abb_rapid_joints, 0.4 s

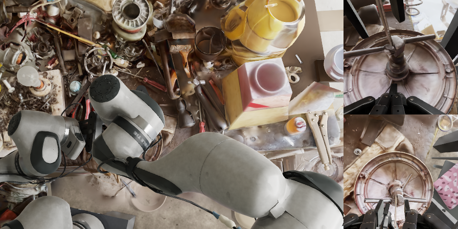R joints 36 31 23 -103 -10 125 117, 335 221 130, -11 -7 -99, -81 -57 13, 38. L joints -77 -48 122 -164 25 164 101, 318 269 29, 10 -66 -74, -99 -15 -1, 0. Camera 187 60 1212, 21 4 -98, 20 -98 0
T_ROB_R: MoveAbsJ [36.2,31.0,22.9,-102.7,-10.0,124.6,117.3], vmax, fine, tool0;
T_ROB_R: g_MoveTo 37.8;
T_ROB_L: MoveAbsJ [-76.9,-48.1,122.1,-164.1,24.9,163.8,100.6], vmax, fine, tool0;
T_ROB_L: g_MoveTo 0.0;

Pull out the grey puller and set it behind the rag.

T_ROB_R: MoveAbsJ [36.3,29.9,22.7,-104.8,-10.1,126.9,117.4], vmax, fine, tool0;
T_ROB_R: g_MoveTo 0.0;
T_ROB_L: MoveAbsJ [-77.2,-48.3,123.3,-163.7,25.1,163.6,101.0], vmax, fine, tool0;
T_ROB_L: g_MoveTo 0.1;
